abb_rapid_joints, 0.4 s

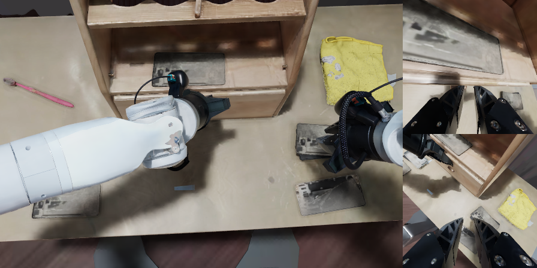R joints 63 -31 -74 -116 98 41 11, 408 -239 227, 29 28 -92, 69 -73 0, 19. L joints 1 -62 21 -93 -150 -2 38, 519 -27 129, 50 -35 -79, 2 -91 42, 19. Camera 234 8 835, 30 -3 -96, -4 -100 2
T_ROB_R: MoveAbsJ [62.9,-30.6,-74.1,-116.4,98.4,41.1,10.7], vmax, fine, tool0;
T_ROB_R: g_MoveTo 18.9;
T_ROB_L: MoveAbsJ [0.9,-62.1,21.3,-93.2,-149.8,-1.5,38.2], vmax, fine, tool0;
T_ROB_L: g_MoveTo 18.9;

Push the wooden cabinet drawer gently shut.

T_ROB_R: g_MoveTo 18.6;
T_ROB_L: MoveAbsJ [2.2,-62.3,19.5,-91.3,-148.9,-0.1,38.6], vmax, fine, tool0;
T_ROB_L: g_MoveTo 18.3;
